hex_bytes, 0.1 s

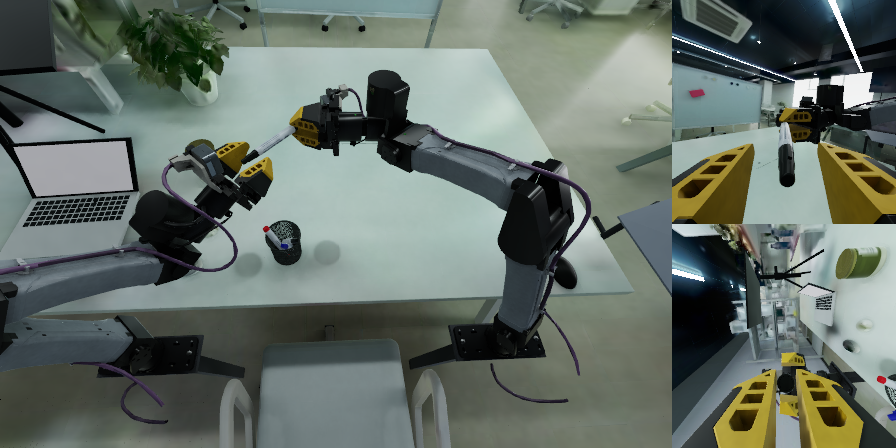R -70 397 459, -100 5 4, 5 100 -4, 15. L -143 397 379, 61 -34 71, 73 -11 -68, 59. Camera 728, 2 86 50, 100 -3 0

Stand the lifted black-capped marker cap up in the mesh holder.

800800800800800800FFF7F48017FA7DE7DD7DE650
